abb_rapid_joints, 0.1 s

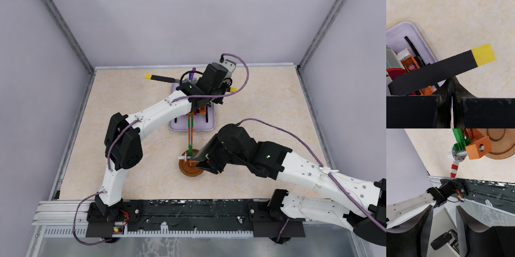R joints 57 59 47 -30 -4 93, 134 -13 201, 34 67 -66, -41 -53 -74, 34. L joints -48 124 113 -25 -13 -8, 425 -111 184, 69 -44 -57, -54 -84 0, 0. Camera -114 -18 855, 49 2 -87, 0 -100 -2
T_ROB_R: MoveAbsJ [57.1,58.6,47.5,-30.2,-3.6,92.8], vmax, fine, tool0;
T_ROB_R: g_MoveTo 33.7;
T_ROB_L: MoveAbsJ [-47.7,123.7,113.1,-24.8,-13.0,-7.8], vmax, fine, tool0;
T_ROB_L: g_MoveTo 0.0;

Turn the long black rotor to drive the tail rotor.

T_ROB_R: g_MoveTo 33.5;
T_ROB_L: MoveAbsJ [-47.0,126.2,117.0,-26.6,-12.5,-7.5], vmax, fine, tool0;
